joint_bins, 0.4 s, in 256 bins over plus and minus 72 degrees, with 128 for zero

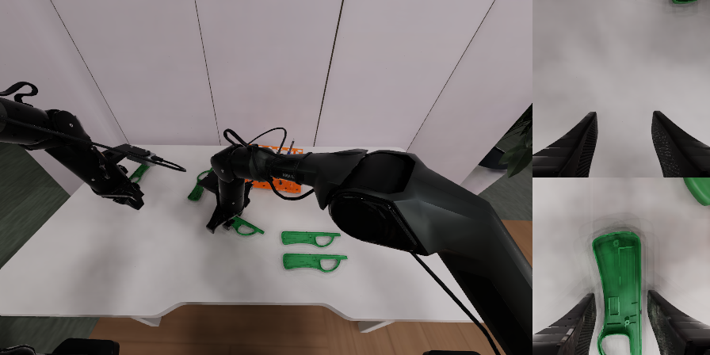R joints 49 144 -116 -1 58 -8, 324 102 15, 6 12 -99, 87 -49 -1, 45. L joints 11 100 -56 -6 43 38, 321 347 91, 11 -5 -99, -38 -93 1, 44. Camera 22 2 479, 71 1 -70, 2 -100 1

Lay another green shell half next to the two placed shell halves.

128 128 128 128 128 128 59 128 128 128 128 128 128 115
